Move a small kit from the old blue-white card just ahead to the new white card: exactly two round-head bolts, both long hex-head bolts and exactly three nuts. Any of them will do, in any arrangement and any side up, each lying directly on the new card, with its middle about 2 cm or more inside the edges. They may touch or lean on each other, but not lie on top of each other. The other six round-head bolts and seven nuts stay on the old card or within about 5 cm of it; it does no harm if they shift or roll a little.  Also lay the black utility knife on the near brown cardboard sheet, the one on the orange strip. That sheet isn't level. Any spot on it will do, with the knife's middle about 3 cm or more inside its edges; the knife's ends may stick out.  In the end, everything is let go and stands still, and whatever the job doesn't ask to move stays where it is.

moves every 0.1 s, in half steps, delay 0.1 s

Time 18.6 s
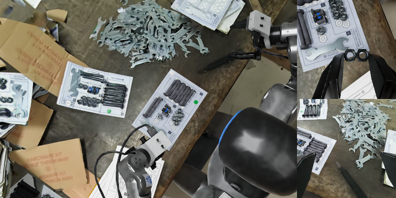C579 R554690329419557513520506598082e604688295 L506723259548580535561499421030e497682197

L474512477505484496490e523504471
L460516463503478498490e532502462
L449520448503476500490e538498457
L446518438501476504490e539494456
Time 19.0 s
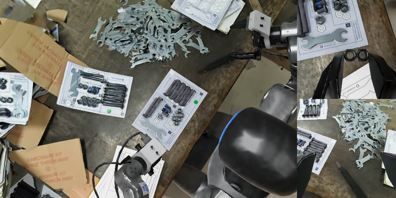C579 R554690329419557513520506598082e604688295 L501727251545578542571497430030e501683192

L448516434499478508490e537488460
L455510439499482508490e530486466
L467504458499488508490e520488480
L480500478499494506490e510494490
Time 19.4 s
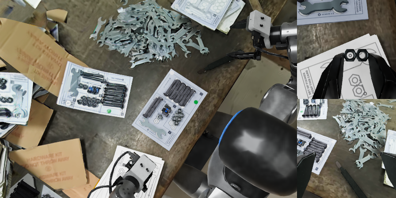C579 R554690329419557513520506598082e604688295 L495729242538580546578499437030e506682187

L491500492
L498502494
L501502494
L501502494
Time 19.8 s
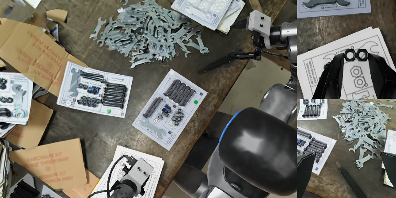C579 R554690329419557513520506598082e604688295 L494729242537580546578500438030e507681186

L502502496
L502502496
L501502494
L502502496
L502502496
L502502496
L502502496
L502502496
L502502496
L502502496
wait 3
